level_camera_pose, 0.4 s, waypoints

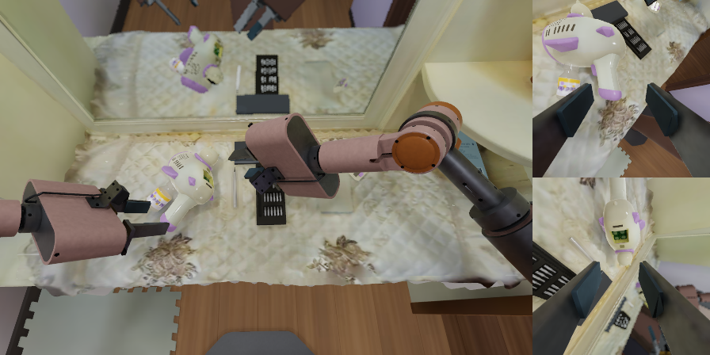R -45 449 240, -70 65 29, -54 -75 38, 40. L -202 460 145, 57 79 25, 69 -28 -67, 58. Camera 591, -1 90 43, 100 1 0
R489612310430565529446425538040 L450615286557579525569472433058

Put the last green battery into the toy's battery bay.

R488614309430566529446425538040 L449610284557579525568472433058
